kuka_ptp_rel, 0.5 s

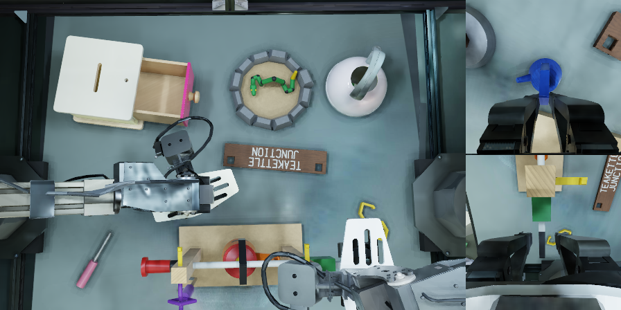R joints 17 -10 10 -1 89 18, -91 -179 237, 1 0 -100, 100 1 1, 27. L joints 2 19 11 0 61 -109, 9 60 60, 0 1 -100, 35 -94 0, 8. Camera 2 -8 858, 12 0 -99, -1 -100 0

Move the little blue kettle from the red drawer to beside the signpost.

R: GRIP(27.7)
L: PTP_REL {A1 -0.18, A2 0.29, A3 -0.35, A4 0.52, A5 0.46, A6 -0.15}
L: GRIP(24.1)
